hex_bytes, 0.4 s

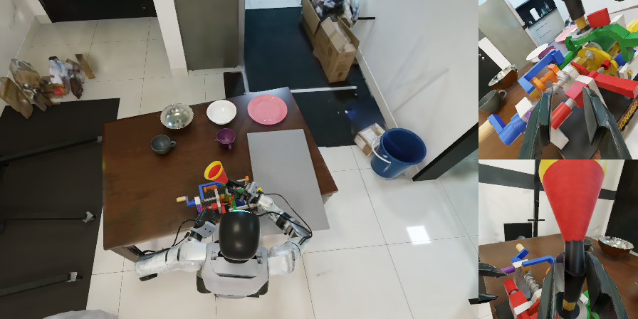R -36 1026 495, -88 -24 40, 43 -7 90, 21. L -116 1104 411, 42 2 91, 78 50 -37, 30. Camera 1235, 0 86 51, 100 0 0

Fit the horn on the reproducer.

78A7F17DE7E27B881EED48008008008008008009F2
